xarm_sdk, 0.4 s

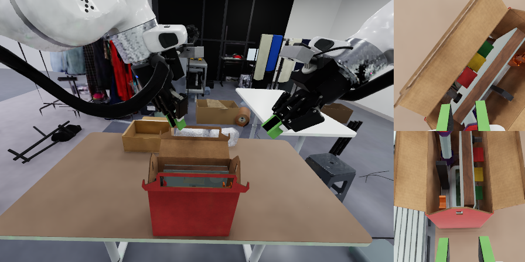R 338 -175 347, -1 62 -79, 100 2 0, 30. L 371 55 335, 16 -34 -93, -72 -69 12, 25. Camera -19 17 532, 87 -3 -49, -1 -100 6
right.set_servo_cartesian([338.4, -175.3, 346.8, 179.7, -38.2, 91.1])
right.set_gripper_position(291)
left.set_servo_cartesian([371.0, 55.5, 335.0, 172.5, -20.7, -43.6])
left.set_gripper_position(244)

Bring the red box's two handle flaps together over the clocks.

right.set_servo_cartesian([298.1, -143.6, 339.7, 179.9, -38.2, 91.2])
right.set_gripper_position(355)
left.set_servo_cartesian([405.1, 83.4, 347.6, 174.3, -31.2, -66.9])
left.set_gripper_position(235)
